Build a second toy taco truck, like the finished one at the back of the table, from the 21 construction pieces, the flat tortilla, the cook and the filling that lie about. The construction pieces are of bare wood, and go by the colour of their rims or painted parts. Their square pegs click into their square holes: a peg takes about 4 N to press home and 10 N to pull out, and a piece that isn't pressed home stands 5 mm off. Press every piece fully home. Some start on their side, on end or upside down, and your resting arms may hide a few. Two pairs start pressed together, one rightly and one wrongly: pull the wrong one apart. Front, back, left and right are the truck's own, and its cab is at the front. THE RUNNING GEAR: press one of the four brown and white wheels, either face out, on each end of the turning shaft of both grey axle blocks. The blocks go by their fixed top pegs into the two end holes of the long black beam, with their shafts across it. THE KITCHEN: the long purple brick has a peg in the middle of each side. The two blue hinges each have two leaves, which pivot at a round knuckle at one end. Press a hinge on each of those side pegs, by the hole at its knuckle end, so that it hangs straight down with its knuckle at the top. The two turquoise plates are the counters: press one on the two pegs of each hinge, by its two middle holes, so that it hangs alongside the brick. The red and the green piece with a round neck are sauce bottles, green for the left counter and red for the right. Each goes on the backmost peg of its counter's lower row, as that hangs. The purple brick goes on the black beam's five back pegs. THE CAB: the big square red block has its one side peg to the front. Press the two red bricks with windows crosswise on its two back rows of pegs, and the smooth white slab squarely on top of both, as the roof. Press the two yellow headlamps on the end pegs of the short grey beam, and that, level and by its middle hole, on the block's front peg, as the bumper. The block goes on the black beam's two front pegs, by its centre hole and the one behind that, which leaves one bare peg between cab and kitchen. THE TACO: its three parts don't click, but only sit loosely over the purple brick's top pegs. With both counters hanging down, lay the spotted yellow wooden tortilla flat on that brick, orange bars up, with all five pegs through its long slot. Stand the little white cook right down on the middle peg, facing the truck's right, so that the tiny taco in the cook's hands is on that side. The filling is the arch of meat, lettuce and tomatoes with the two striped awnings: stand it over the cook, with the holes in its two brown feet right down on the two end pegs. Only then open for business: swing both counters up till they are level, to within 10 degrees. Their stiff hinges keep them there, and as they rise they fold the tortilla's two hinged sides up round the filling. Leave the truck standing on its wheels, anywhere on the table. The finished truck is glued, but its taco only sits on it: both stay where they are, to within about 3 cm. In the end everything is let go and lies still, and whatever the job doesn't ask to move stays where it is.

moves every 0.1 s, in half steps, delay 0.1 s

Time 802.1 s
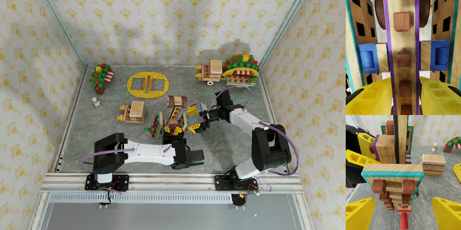C561 R520697353404528493493500600074 L500695343485525596403478491031

R511496480493494503500 L462478544496492484490
R505494487495496504500 L458474550493486468490
R503492492496496506500 L469462546492482451490
R503490497496498506500 L487464531493482442490
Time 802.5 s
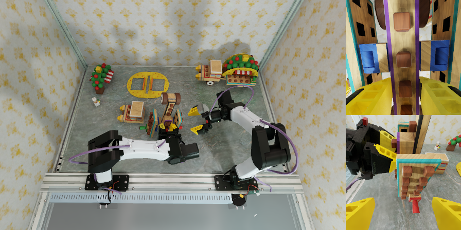C561 R522698351405529491491501600074 L494695349480528594403481485031

R501490497496498506500 L494480522490482439490
R502490499 L494482522487478434490
R500494500 L493474525489474429490
L495464524493472427490
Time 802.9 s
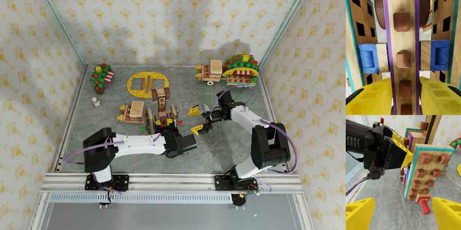C561 R522697351404526490490502599074 L490696353476536590403498475031

L492462523494472429490
L489464520492472430490
L489466520492470430490
L491464519493470431490
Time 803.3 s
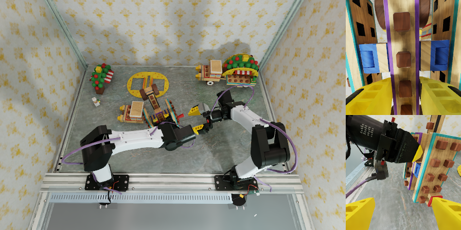C561 R522696351404526489489502599074 L487695357473544586410520461031

L493464518493468431490
L494464516495468431490
L494462516494468429490
L495462515495466431490
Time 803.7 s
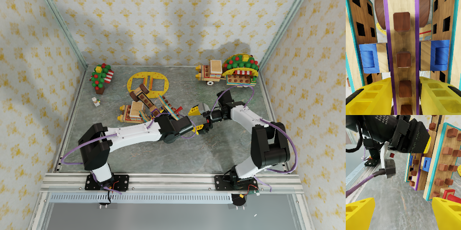C561 R522696351404526489489502599074 L484695360470553580424537447031

L496460517495466431490
L500460515496464430490
L499464513496464430490
L499464513496462430490
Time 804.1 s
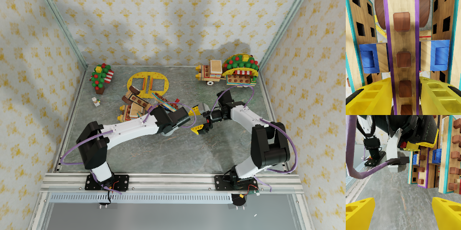C561 R522696351404526489489502599074 L481694364469561573444550434031

L501464513496462430490
L504464514497460432490
L505466513497460432490
L510474509497460432490
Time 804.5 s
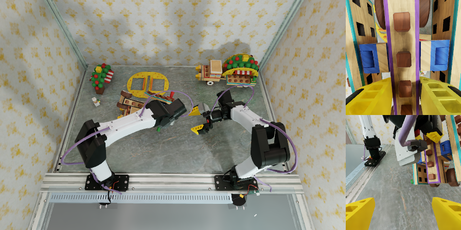C561 R522696351404526489489502599074 L478693366469568566469559425031

L513486505495460432490
L521494498496460434490
L529498492496458434490
L538498488496456434490
